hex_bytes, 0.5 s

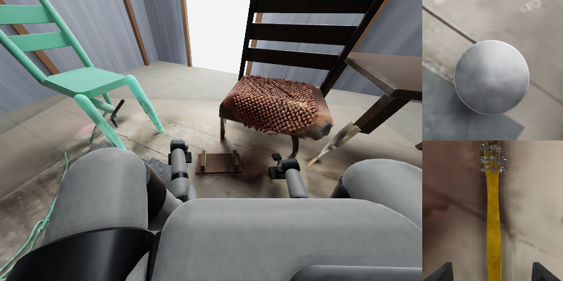R 387 705 391, 0 94 35, 100 -1 2, 43. L -186 666 465, -5 94 34, 99 0 14, 88. Base. Camera 683, 0 72 70, 100 0 0

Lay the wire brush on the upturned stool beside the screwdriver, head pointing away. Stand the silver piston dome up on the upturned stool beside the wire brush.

7B680386281D7E07ED81B80C7F584B7F780E80503F800800800
